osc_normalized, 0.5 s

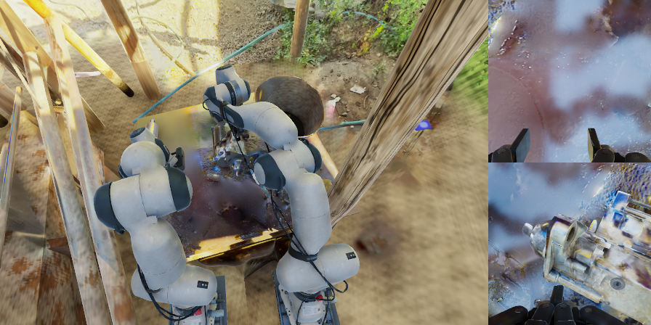R 644 -24 237, -26 -9 -96, 88 37 -28, 0. L 480 272 132, -15 -26 -95, -98 -10 18, 60. Camera -163 3 1209, 56 -4 -83, -10 -99 -3

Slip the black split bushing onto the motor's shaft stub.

[0.000, -0.001, 0.002, 0.003, -0.001, 0.000, 0.99, 0.014, 0.307, -0.098, 0.001, -0.086, -0.365, -0.35]
